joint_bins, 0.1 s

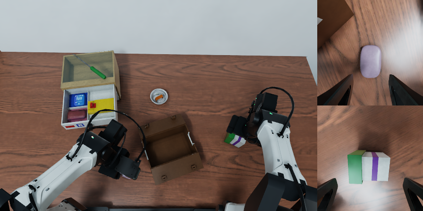R joints -17 88 61 -49 -1 8, 298 -345 109, 22 -6 -97, -43 -90 -4, 90. L joints -30 78 46 -56 15 81, 167 108 81, -9 -22 -97, -94 35 1, 48. Camera 18 -35 879, 46 1 -89, 2 -100 -1

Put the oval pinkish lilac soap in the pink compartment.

128 128 127 129 129 129 255 128 128 128 128 128 128 136
